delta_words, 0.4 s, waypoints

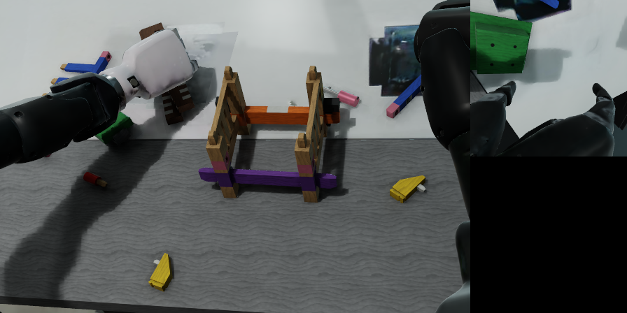R 233 588 648, 38 87 30, 26 -42 87, 84, tips 2 68 175, 4 173 181, -7 91 119, -28 92 121, -46 95 119. L -240 682 734, -21 71 67, 95 0 31, 47, tips 14 97 165, 16 166 170, 22 103 108, 41 105 108, 58 110 105. Camera 720, -15 77 62, 98 19 0

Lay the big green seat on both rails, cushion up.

R right 2 down 77 near 42 tipnear 10 cw 12 tipleft 5 open 5t500501500i500499500 L right 0 open 5t500501500i500500500
